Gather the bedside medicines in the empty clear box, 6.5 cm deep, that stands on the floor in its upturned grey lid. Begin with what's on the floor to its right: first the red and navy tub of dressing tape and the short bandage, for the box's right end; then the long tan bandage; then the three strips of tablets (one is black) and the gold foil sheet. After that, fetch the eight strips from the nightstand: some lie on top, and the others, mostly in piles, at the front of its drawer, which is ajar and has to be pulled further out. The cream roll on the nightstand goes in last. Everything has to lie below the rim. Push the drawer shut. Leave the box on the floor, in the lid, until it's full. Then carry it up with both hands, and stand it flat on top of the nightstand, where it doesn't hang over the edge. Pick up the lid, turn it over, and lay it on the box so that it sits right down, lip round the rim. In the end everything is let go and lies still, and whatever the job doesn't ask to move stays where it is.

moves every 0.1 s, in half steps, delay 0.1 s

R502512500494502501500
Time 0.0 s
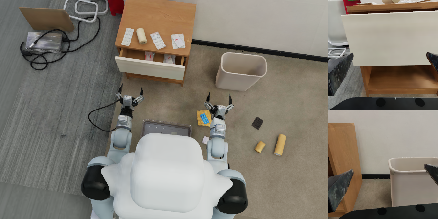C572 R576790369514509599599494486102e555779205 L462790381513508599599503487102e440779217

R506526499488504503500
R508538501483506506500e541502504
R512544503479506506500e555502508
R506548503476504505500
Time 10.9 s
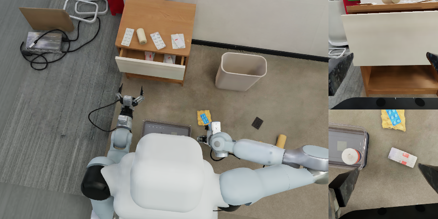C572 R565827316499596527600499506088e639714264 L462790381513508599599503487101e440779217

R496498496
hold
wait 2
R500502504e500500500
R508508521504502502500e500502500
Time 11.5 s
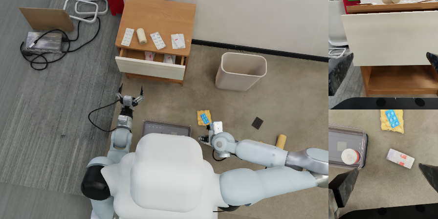C572 R564827315498596527600500507089e640713262 L462790381513508599599503487101e440779217

R519518544508504503500e500504498
R531528565514504502500e500508496
R545534582518504502500e500510496
R556540590521502504500e500510496
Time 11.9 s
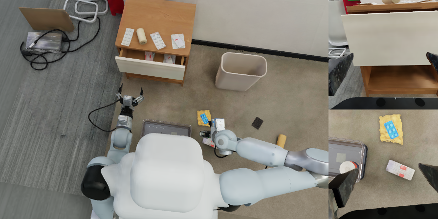C572 R568831327496593536600502506089e639714261 L462790381513508599599503487101e440779217

R571542599522500502500e499512494
R585544599524496499500e499516494
R597544594524492497500e499516492
R608546583523488493500e499516492
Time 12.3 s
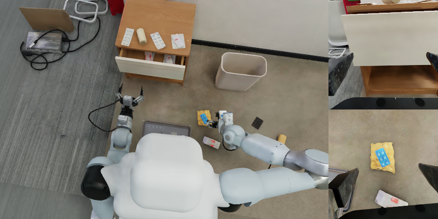C572 R581839347491585552599503512089e639717260 L462790381513508599599503487101e440779217

R614548568521482492500e499518492
R617552543515478490500e499518490
R627556518509474487500e499516488
R628560494502470486500e499516488
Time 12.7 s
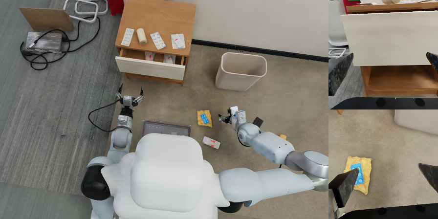C572 R599846357486579560596496527089e639719258 L462790381513508599599503487101e440779217

R631564467496468484500e499516488
R634564441490468483500e499516488
R634564417484470482500e499514488
R632560399478472482500e499514488
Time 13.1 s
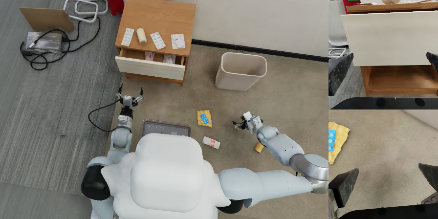C572 R625860347479584550584488554089e639723256 L462790381513508599599503487101e440779217

R628552385474474485500e499512488
R622542380472476487500e499512488
R611534379472480487500e499510490
R598524389475486489500e499508492
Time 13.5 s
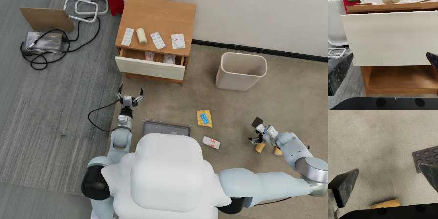C572 R647869322480594529571494571089e638724254 L462790381513508599599503487101e440779217

R578516405479488492500e499508494
R559508429483492496500e499506494
R536504458490496497500e500504496
R515502486e500502498
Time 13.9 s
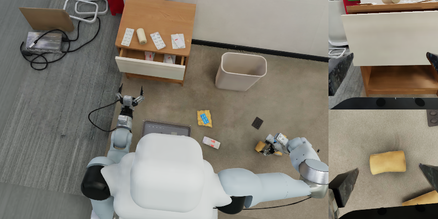C572 R659871307482597516566500575089e638726253 L462790381513508599599503487101e440779217

hold
hold
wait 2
R498514502500498500500
R496526504500496500500
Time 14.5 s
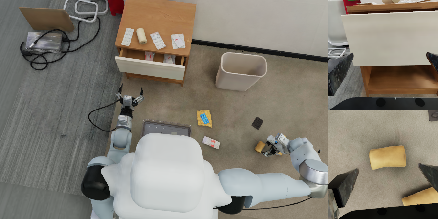C572 R659872307482597516565500576089e637728254 L462790381513508599599503487101e440779217

R492540505500492500500
R494548505500490500500
R494552503500494498492
R496552502498498498492
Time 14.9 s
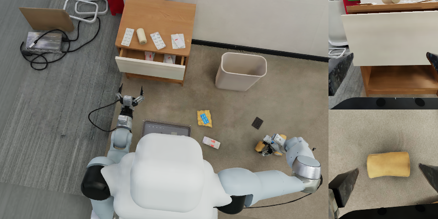C572 R657880309481597515561500579088e634734258 L462790381513508599599503487101e440779217

R502532498498500498474
R504514500500502498478
R510502497500502498470
R504502498500500500480
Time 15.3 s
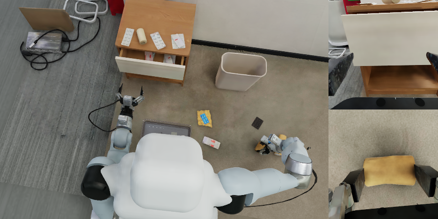C572 R656885310481597515561500579062e633738260 L462790381513508599599503487101e440779217

R500478498500500500485
R498456498500500500485
R475432509500512500485
R446424518502522502490
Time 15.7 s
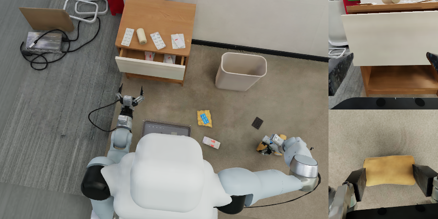C572 R657877308483598514564500577062e636731256 L462790381513508599599503487101e440779217

R416416525502526504490
R412414524502528504490
R410412526502526504490
R414414524502526504490
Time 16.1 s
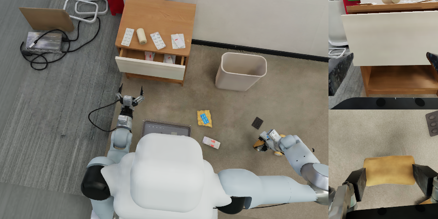C572 R644861311487598517579500562062e640715246 L462790381513508599599503487101e440779217

R414414526502528504490
R416414521502528502490
R445446516502514502490
R473478509
